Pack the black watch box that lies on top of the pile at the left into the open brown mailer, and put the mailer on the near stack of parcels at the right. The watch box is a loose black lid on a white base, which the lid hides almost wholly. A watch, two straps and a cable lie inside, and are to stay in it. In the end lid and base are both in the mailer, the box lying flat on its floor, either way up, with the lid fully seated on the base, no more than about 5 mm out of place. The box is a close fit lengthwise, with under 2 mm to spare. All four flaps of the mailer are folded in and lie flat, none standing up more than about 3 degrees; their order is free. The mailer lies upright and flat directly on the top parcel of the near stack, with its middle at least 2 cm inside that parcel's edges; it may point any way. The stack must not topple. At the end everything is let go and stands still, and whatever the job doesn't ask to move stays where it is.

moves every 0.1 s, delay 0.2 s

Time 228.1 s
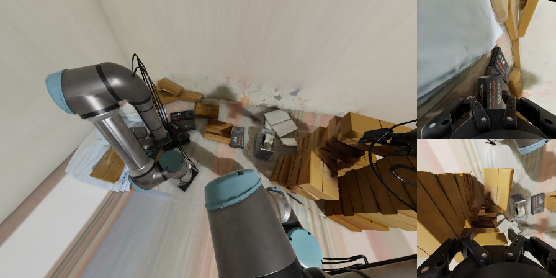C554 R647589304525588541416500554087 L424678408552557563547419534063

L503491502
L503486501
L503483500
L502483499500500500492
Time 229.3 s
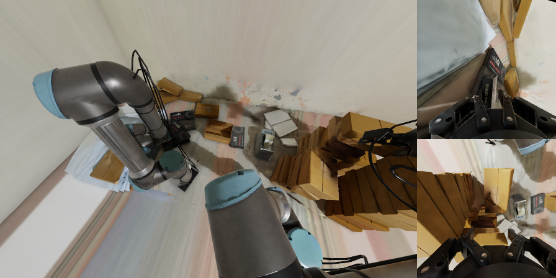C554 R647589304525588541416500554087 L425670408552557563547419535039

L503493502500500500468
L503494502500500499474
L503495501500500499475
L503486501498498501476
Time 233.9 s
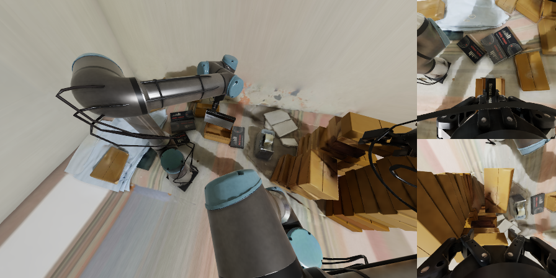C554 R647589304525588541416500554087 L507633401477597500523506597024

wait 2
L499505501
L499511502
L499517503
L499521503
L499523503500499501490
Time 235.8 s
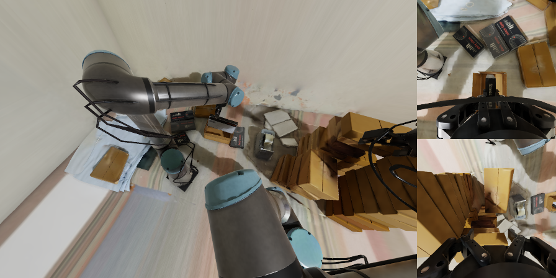C554 R647589304525588541416500554087 L511645401481598499522506597024

L493518502499500497490
L493520502
L493522502
L493524502499500501490
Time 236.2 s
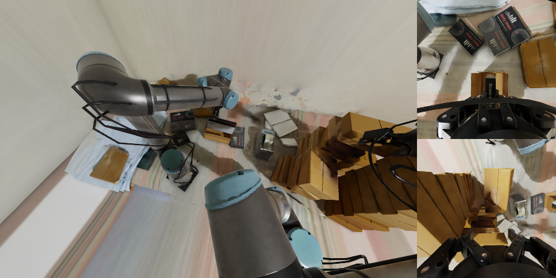C554 R647589304525588541416500554087 L510649402486599497523506597024

L493524501
L494519501
L497517501497500500490
L500515501495499499490
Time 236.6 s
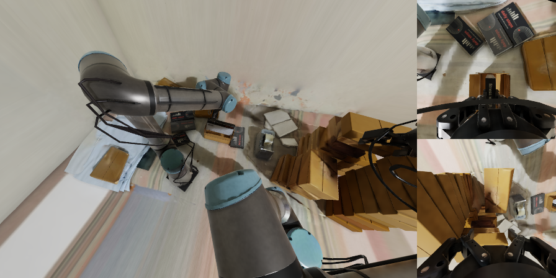C554 R647589304525588541416500554087 L508655402485599497523507597024

L500517501491499498490
L498518501489499497490
L497518501488499497490
L496517501488499497490
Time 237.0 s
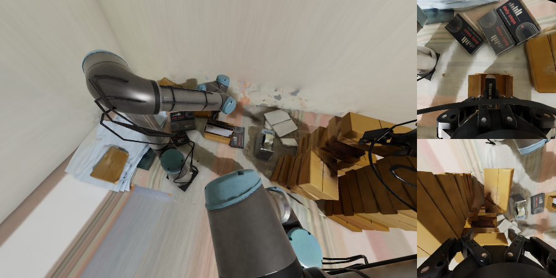C554 R647589304525588541416500554087 L508659402486599492522511597024

L496516502488499497490
L496513502490499498490
L497512501489499500490
L497511500487499501490
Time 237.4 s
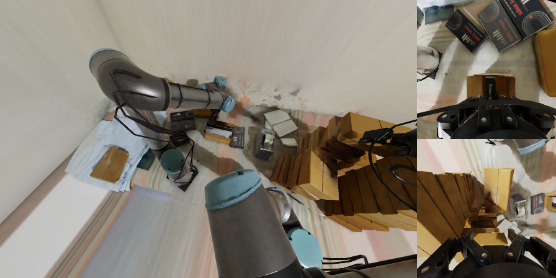C554 R647589304525588541416500554087 L507663402489598482522521595024

L498510499486499502490
L498510499486499503490
L499507499489499502490
L499507500489499503490
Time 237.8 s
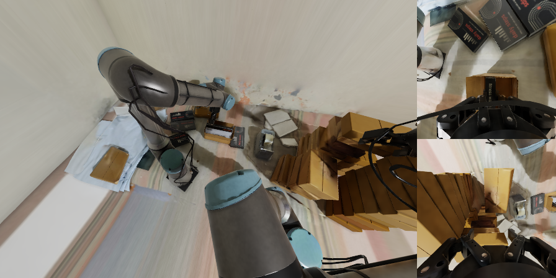C554 R647589304525588541416500554087 L506666402488595471521531593024

L500506501489499503490
L500506501489499503490
L500506501488500503490
L500506501489500502490
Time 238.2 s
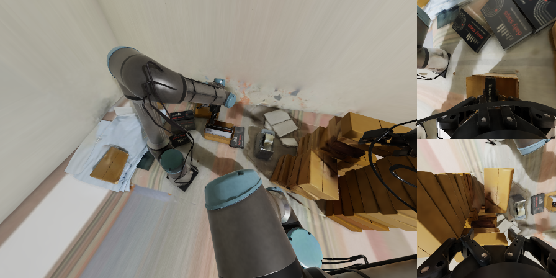C554 R647589304525588541416500554087 L506667402486592463520539590024

L500506501490500502490
L500505501491500502490
L499505501492499502490
L499505501493499502490
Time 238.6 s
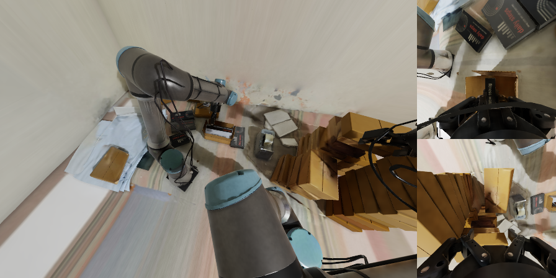C554 R647589304525588541416500554087 L506668402484588455519547586024

L499505500493499502490
L500500500500500500490
hold
L500495500
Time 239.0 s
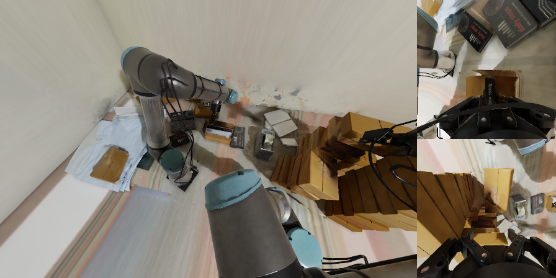C554 R647589304525588541416500554087 L506668403484586452518550585024

L500494501
L500494501
L500495501
L500496501
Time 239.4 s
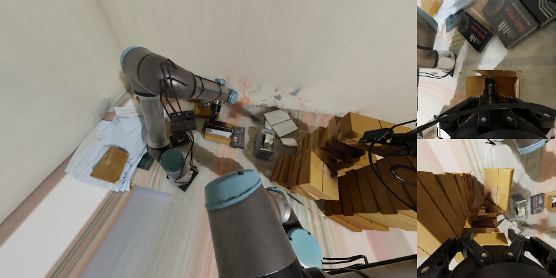C554 R647589304525588541416500554087 L506668403484586452518550585024

L500498501
hold
hold
hold
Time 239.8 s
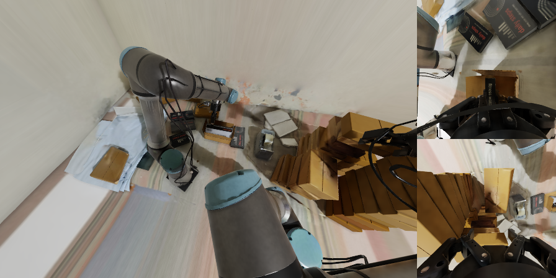C554 R647589304525588541416500554087 L506667403484587453518550585024

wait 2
L501500503
L502500505
L502500507
L502501508
L501501507
L501502506
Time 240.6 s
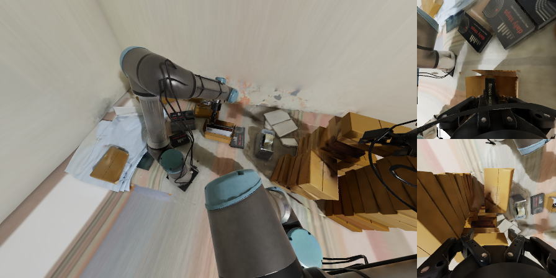C554 R647589304525588541416500554087 L507666404484587453518549585024

L501502506
L500503506
L500503506
L500503505
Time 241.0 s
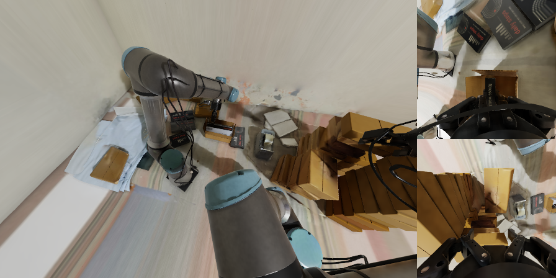C554 R647589304525588541416500554087 L507667406484587453518549585024

L500502505
L500502505
L500502504
L500502504
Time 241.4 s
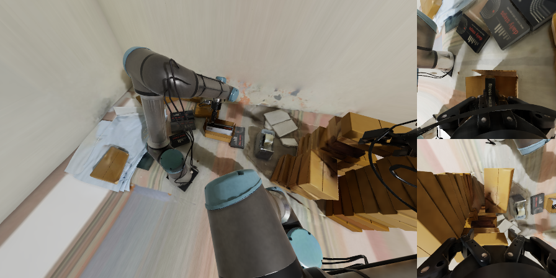C554 R647589304525588541416500554087 L508667407484587453518549585024

L501503504
L501503504
L501503504
L500503504
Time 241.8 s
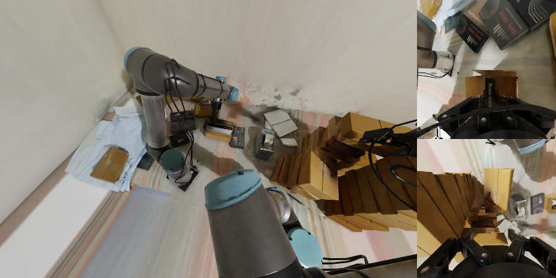C554 R647589304525588541416500554087 L508667408484587453518549585024

L500502504
L500502504
L500502503
L500502502
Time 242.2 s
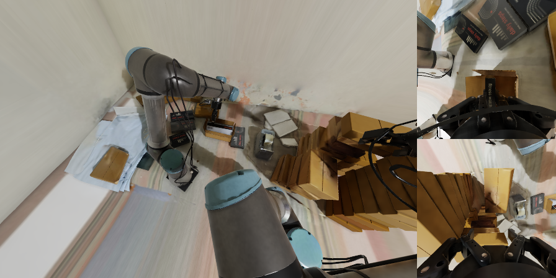C554 R647589304525588541416500554087 L508667409484587453518549585024

L500502501
L499502501
hold
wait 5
L500502499
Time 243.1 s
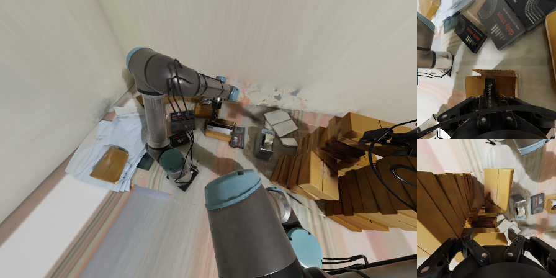C554 R647589304525588541416500554087 L508668410484587453518549585024

L500502500
L500502500
L500502502
L501501505
L501501507
L501501508
L501501509
L502500507
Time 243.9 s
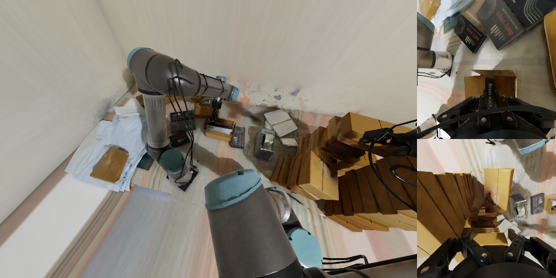C554 R647589304525588541416500554087 L508668411484587453518550585024

L502501506
L501502505
L501502505
L501502505
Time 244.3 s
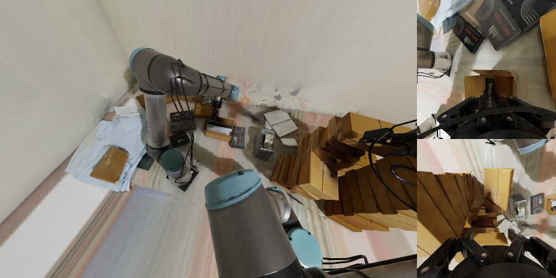C554 R647589304525588541416500554087 L509668413484587453518550585024

L501502505
L501502505
L501502504
L501502504
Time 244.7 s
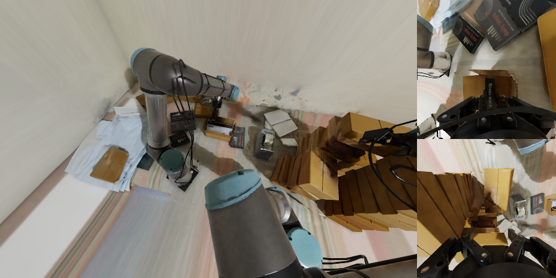C554 R647589304525588541416500554087 L509669414484587453518550585024

L501502504
L501502504
L501502503
L501501503
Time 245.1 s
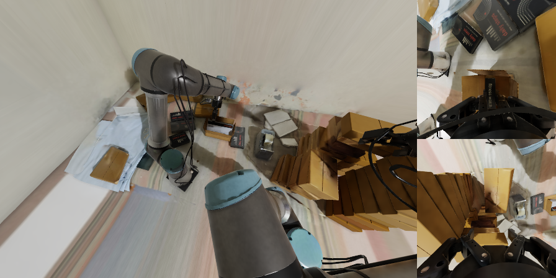C554 R647589304525588541416500554087 L509669415484587453518550585024

L501501503
L501501503
L501502503
L501502503
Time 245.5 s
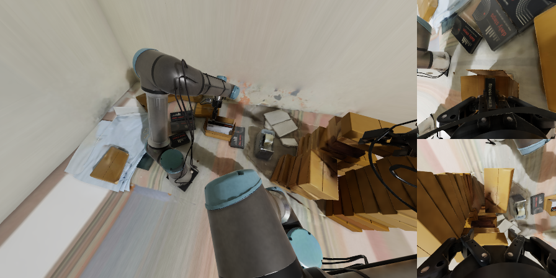C554 R647589304525588541416500554087 L509669416484587453518550585024

L500502503
L500501502
hold
hold
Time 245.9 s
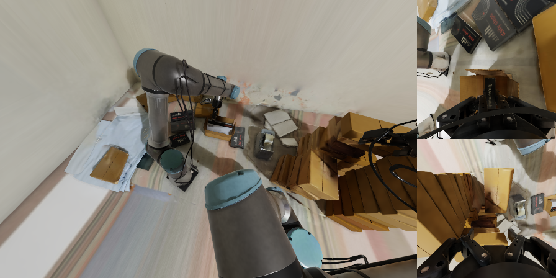C554 R647589304525588541416500554087 L510670416484587453518550585024

L500501500
L500500500
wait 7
L499500498498500501490
L499500496497500501490
L499501494496500501490
L499501494495500501490
L499501494495500501490
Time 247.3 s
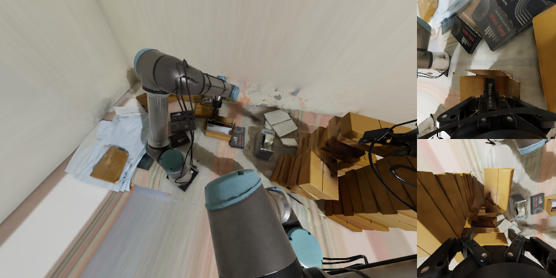C554 R647589304525588541416500554087 L509670416483586452518551584024

L499501494496500501490
L499501495496500501490
L500501495496500501490
L500501496497500501490
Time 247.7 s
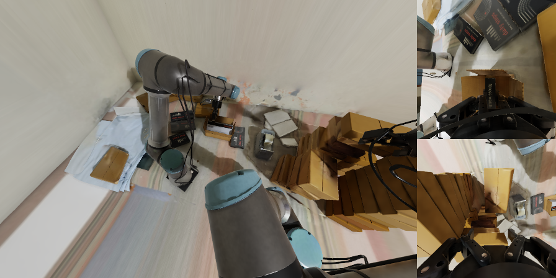C554 R647589304525588541416500554087 L509670414482584448518554582024

L500500496497500501490
L500500496497499501490
L500500496497499501490
L500501496497500500490
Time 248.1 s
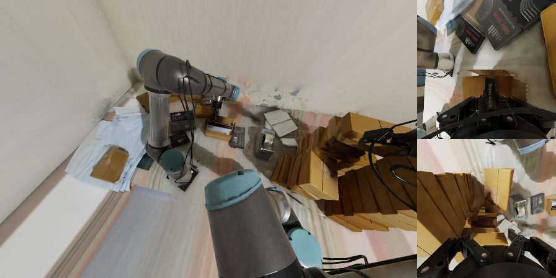C554 R647589304525588541416500554087 L509671413482582446517556581024

L499501496497500500490
L499501496497500500490
L499501496497500501490
L500500496497500501490
